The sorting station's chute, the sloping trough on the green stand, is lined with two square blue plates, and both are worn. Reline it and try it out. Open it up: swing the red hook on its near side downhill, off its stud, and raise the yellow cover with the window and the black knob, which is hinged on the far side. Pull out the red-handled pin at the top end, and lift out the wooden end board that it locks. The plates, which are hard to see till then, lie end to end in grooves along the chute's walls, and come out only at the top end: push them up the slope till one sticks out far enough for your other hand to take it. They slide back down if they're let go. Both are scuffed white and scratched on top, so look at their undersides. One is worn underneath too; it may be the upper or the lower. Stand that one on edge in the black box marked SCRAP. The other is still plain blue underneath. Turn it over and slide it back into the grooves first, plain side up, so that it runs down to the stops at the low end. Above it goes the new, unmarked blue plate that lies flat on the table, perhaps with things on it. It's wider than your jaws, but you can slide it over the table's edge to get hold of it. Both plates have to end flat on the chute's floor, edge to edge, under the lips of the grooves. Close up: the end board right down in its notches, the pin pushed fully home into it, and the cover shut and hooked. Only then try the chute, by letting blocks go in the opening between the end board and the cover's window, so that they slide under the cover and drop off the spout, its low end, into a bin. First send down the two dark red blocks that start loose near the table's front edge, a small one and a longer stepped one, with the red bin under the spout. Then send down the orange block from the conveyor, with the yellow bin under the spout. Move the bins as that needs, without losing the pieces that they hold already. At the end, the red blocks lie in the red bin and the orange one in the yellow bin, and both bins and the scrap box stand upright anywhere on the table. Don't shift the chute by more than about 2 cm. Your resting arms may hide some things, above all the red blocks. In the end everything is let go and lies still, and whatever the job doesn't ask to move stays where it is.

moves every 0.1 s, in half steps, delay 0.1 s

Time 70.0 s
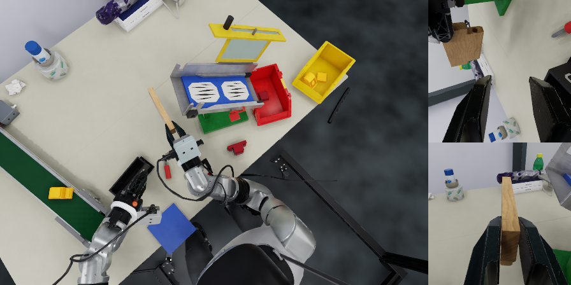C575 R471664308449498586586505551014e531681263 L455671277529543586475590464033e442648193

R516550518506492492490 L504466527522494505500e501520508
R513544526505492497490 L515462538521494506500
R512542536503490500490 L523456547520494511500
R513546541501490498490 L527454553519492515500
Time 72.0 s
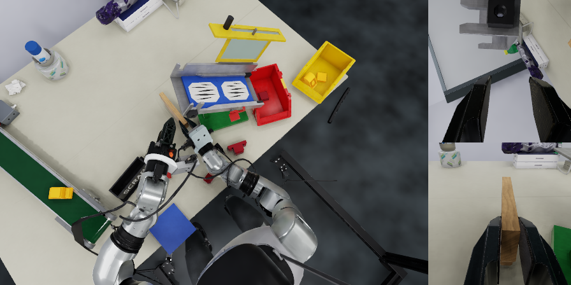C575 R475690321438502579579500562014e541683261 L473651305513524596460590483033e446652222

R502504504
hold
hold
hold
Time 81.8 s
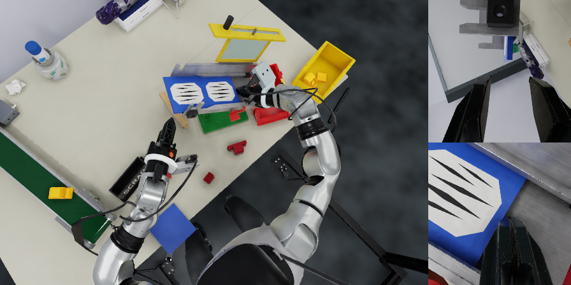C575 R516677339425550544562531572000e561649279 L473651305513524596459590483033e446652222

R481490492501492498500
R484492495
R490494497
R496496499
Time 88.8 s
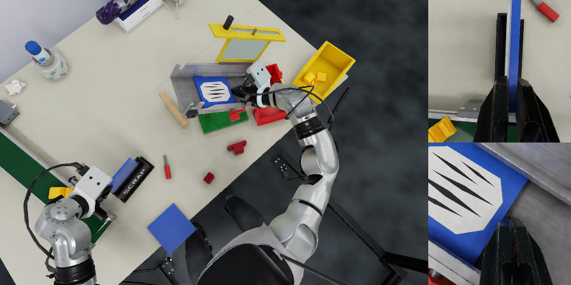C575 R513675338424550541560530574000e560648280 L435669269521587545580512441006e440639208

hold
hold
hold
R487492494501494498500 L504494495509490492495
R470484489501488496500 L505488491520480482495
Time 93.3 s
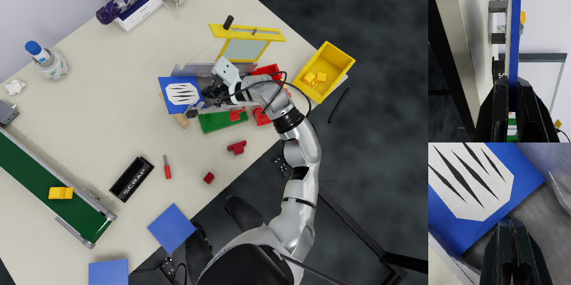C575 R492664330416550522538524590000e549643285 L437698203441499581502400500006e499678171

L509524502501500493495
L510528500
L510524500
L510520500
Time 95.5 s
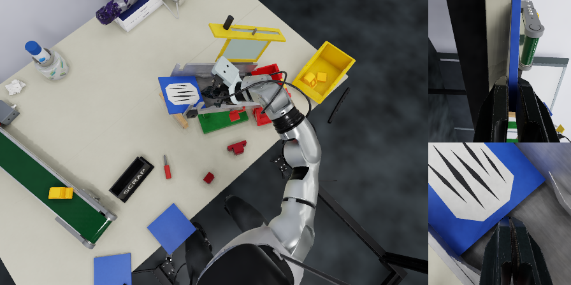C575 R492664330416550522538524590000e549643285 L437706204441500581499400499012e496680173

L500498500500498500518
L496492502
L494490501
L494490498
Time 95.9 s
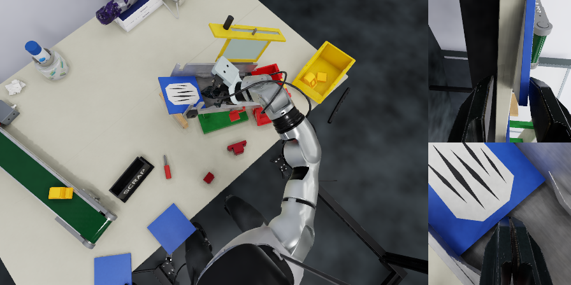C575 R492664330416550522538524590000e549643285 L438707204441502581497400500029e497680173

L496492499
L515494476
L534496453
L545502441
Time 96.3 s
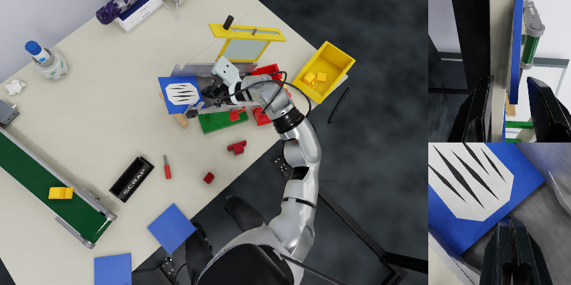C575 R492664330416550522538524590000e549643285 L440705200440499580499400498029e497678171

L535504454495504503500
L522500464492508506500
L507490469485512516500
L498482470478516524500
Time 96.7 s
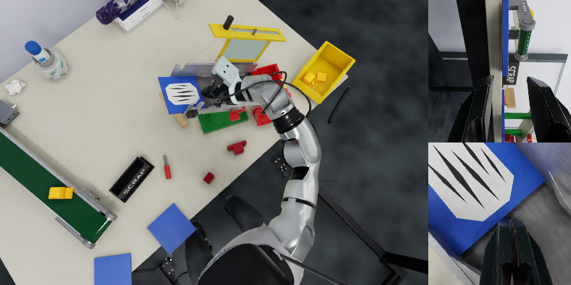C575 R492664330416550522538524590000e549643285 L443703193443498582505400502029e498675167

L492476475475516531500
L489474476473518533500
L488472480474516535500
L485468483472516537500
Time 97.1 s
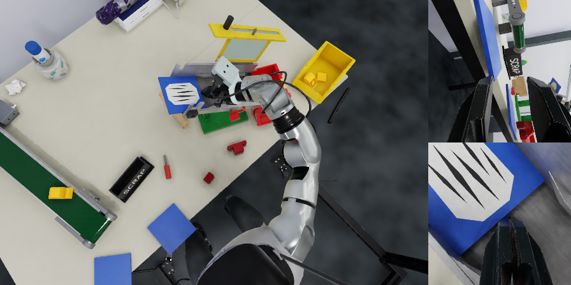C575 R492664330416550522538524590000e549643285 L441698190452499588526404513029e495672163

L488468490474514538500
L487466494476514539500
L486466501477514541500e494480485
L487466507477512541500e494480485
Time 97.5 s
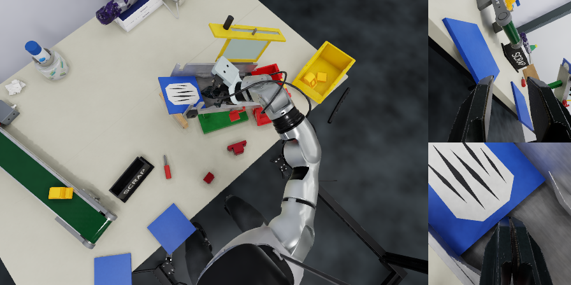C575 R492664330416550522538524590000e549643285 L439692189461501592549416522029e493669161

L486464517481512542500
L486462527485510544500
L488462534486510545505
L488462540486508548505
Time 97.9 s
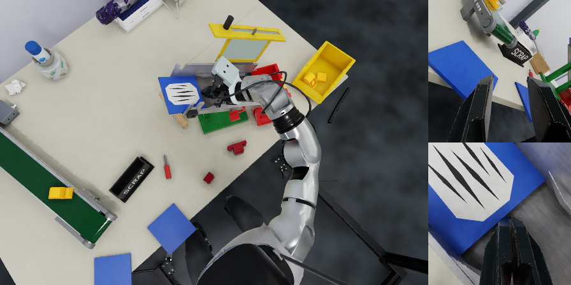C575 R492664330416550522538524590000e549643285 L437684194468499595571433523031e493668160

L491466546486506548500
L492466551488506547500
L496466559489506548500e501512508
L498468563491506549500
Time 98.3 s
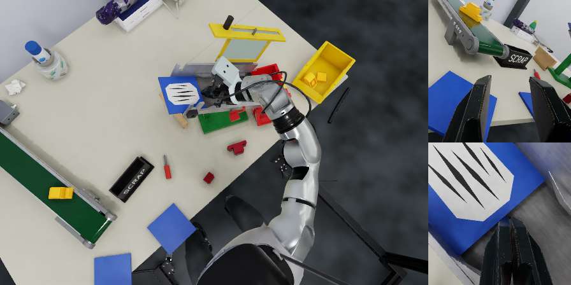C575 R492664330416550522538524590000e549643285 L436678203473496596587457522034e493671162

L503470569494506549500
L505472573496506549500
L508474576495506547500
L509476577495506547500
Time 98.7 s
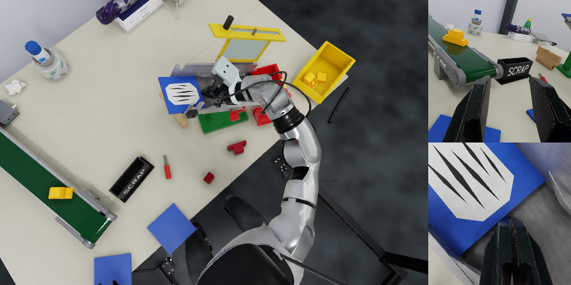C575 R492664330416550522538524590000e549643285 L437672216480490597597484518034e492674165

L507486552495504532500
L508486553496502533500
L511484563498502537500
L508486553498502532500
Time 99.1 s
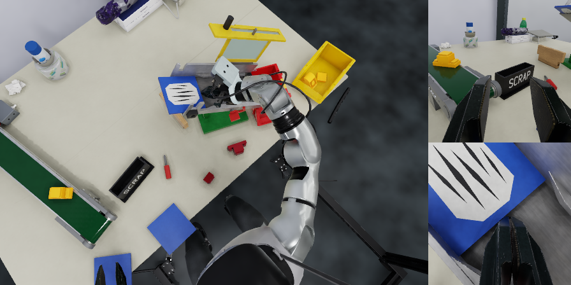C575 R492664330416550522538524590000e549643285 L439669227485487598599505515034e490678170

L511488556496504533500
L515486564497504536500
L511488553498504532500
L514490555498504532500
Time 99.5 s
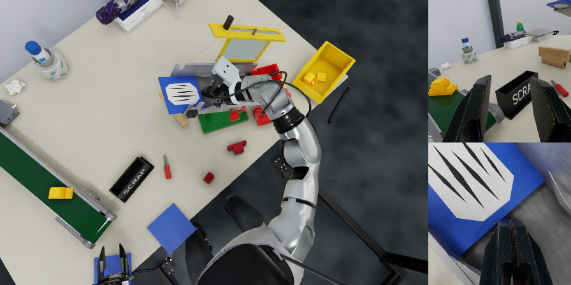C575 R492664330416550522538524590000e549643285 L441666236491485599596524512034e487681175

L517486565497504539500
L515488554498502532500
L519490556496504533500
L522486565498504537500
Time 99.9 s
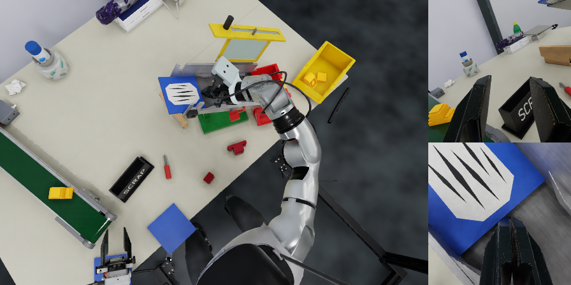C575 R492664330416550522538524590000e549643285 L443665245496486599591540510034e484684179

L517488552499504530500
L521490553499504533500
L523486563498504540500
L528482577498506547500
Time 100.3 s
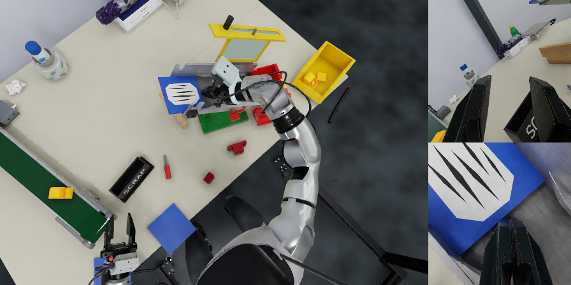C575 R492664330416550522538524590000e549643285 L446662255502486599580559507034e480685185

L531486579495506547500
L532488578495506547500
L533488576495504550500
L533488573495504550500
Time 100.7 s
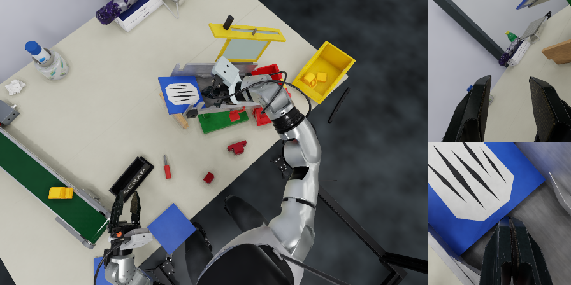C575 R492664330416550522538524590000e549643285 L451659268509489599561579503034e474686193

L534488572494504549500
L536488570492506551500
L537486569492504551500
L537486566492504551500
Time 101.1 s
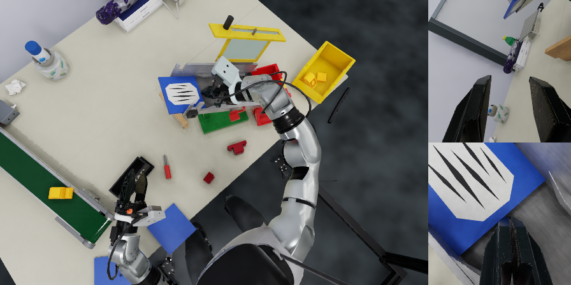C575 R492664330416550522538524590000e549643285 L457657279515497599536593497034e469684202

L538486564494504549500
L536488563494504549500
L535488562494502549500
L536488560492502551500
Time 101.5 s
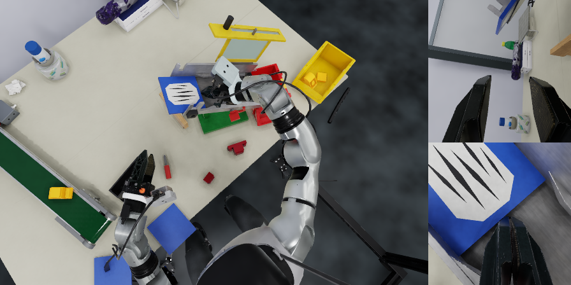C575 R492664330416550522538524590000e549643285 L462655290517506598508599492034e464681210

L536486557492502551500
L525490539495502535500
L522492533496500530500
L522488533497500529500
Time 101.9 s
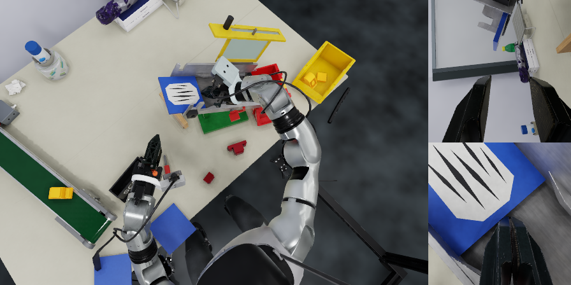C575 R492664330416550522538524590000e549643285 L467655297517515597486598487034e461676217

L522482536499500533500
L515486525499500523500
L514488521499500520500
L513486519500500518500
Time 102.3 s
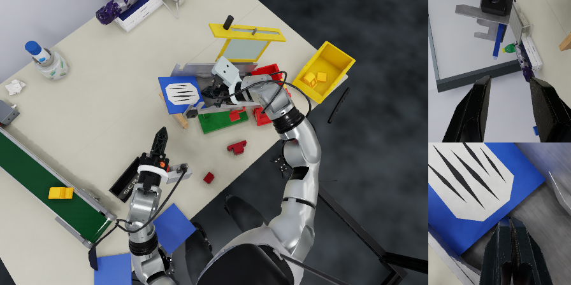C575 R492664330416550522538524590000e549643285 L470654301515520597473595485034e460674221

L515482520500500518500
L513482519500500518500
L510482519502500517500
L510484519502500517500
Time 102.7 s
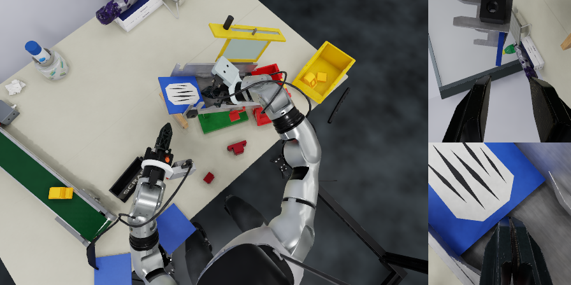C575 R492664330416550522538524590000e549643285 L472653303514523596464592483034e460672224

L510484516503500515500
L508482512503500513500
L504482508504500508500
L503482505505500507500
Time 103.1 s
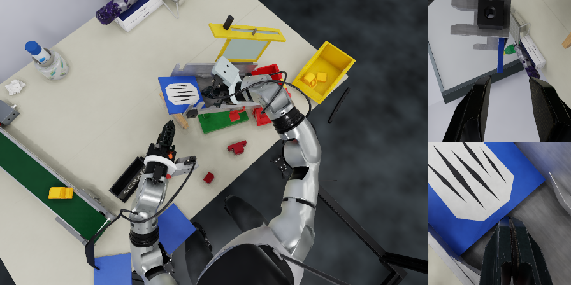C575 R492664330416550522538524590000e549643285 L473653305513525596460590482034e460670225

L503482505506500505500
L503482505506500505500
L503482505506500505500
L502486504
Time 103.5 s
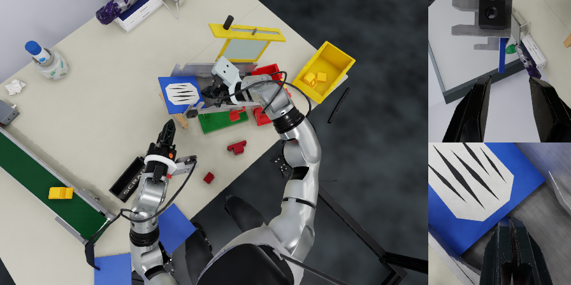C575 R492664330416550522538524590000e549643285 L473652305513524596458589483034e460670226

L500490503
L502494501
hold
hold
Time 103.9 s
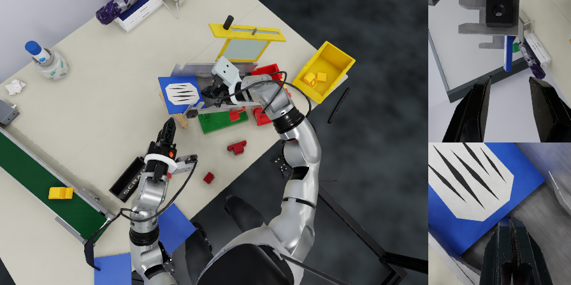C575 R492664330416550522538524590000e549643285 L473651306513523596458589484034e460669227

hold
L504506529500500500488
L510510557501500498488
L510518570498498499493
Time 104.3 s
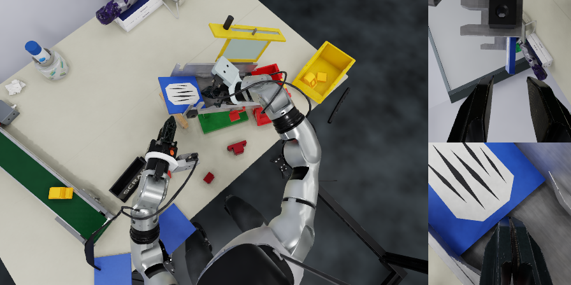C575 R492664330416550522538524590000e549643285 L475651310514522597458589486023e461668229

L504524565
L498520540
L495514519
L496504505500500500477
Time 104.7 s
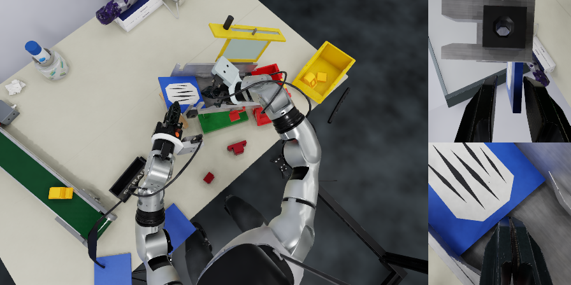C575 R492664330416550522538524590000e549643285 L475654318513524596458589484023e463665234

L499498502500500500477
L500498500500500500490
L500500500500500500495
L500498500500500500495
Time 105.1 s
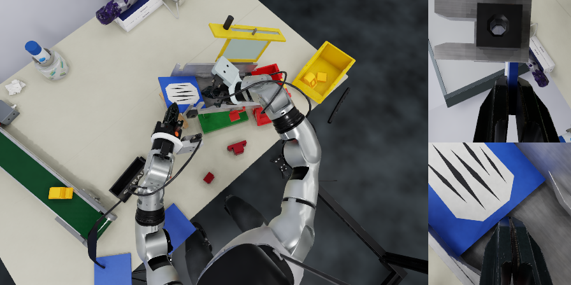C575 R492664330416550522538524590000e549643285 L475654318513523596458589484006e462664234

L500498500500500500495
L476484491
L450470482
L453472482
L451470481
L444466480
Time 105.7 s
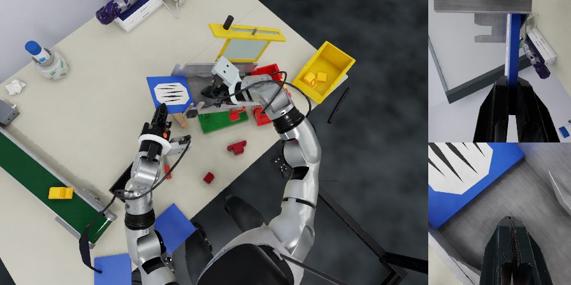C575 R492664330416550522538524590000e549643285 L468650316512524596457589484006e458662232

L453470482
L463480482499504494495
L468486479501506493495
L455494463496508489495
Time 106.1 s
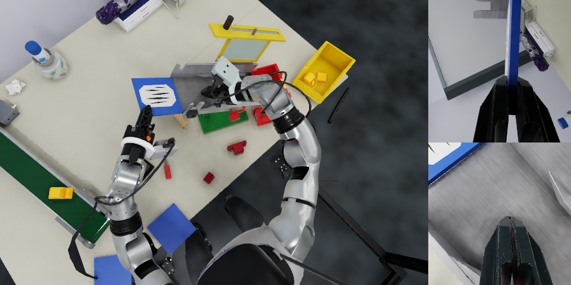C575 R492664330416550522538524590000e549643285 L459647312512525596457589482006e454659229

L452500451494512485495
L458504450494514485495
L459510446492514481495
L457510442492514478495
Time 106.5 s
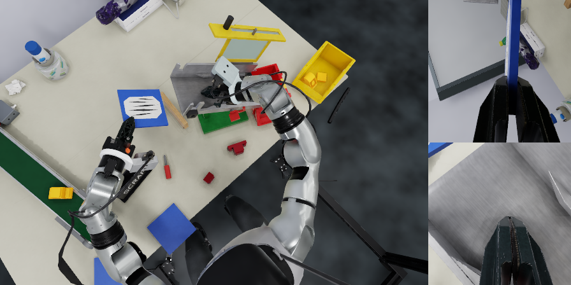C575 R492664330416550522538524590000e549643285 L450648304519529594462590480006e449656224

L454510436491514477495
L468504453494512482495
L470504452492510478495
L466504444489508476495
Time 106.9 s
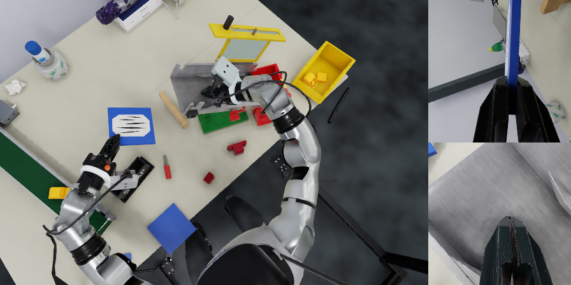C575 R492664330416550522538524590000e549643285 L443651295528534590470592475006e445654218

L458502437489506473495
L462502433485504467495
L464504430481500464495
L472504433478496461495
